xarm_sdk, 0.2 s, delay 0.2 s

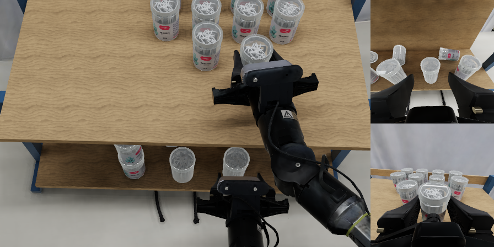R 443 -115 360, 98 10 -18, 10 -99 0, 50. L 307 -98 149, 86 -6 -50, -6 -100 1, 66. Camera 5 20 989, 45 -2 -89, -5 -100 0
right.set_servo_cartesian([442.7, -114.8, 359.9, -179.3, -79.8, 5.2])
right.set_gripper_position(425)
left.set_servo_cartesian([306.5, -98.4, 149.1, 179.2, -59.8, -2.9])
left.set_gripper_position(564)

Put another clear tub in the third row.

right.set_servo_cartesian([454.7, -114.2, 357.9, -178.4, -79.9, 4.3])
right.set_gripper_position(70)
left.set_servo_cartesian([320.1, -99.4, 141.5, 179.3, -59.8, -1.6])
left.set_gripper_position(574)
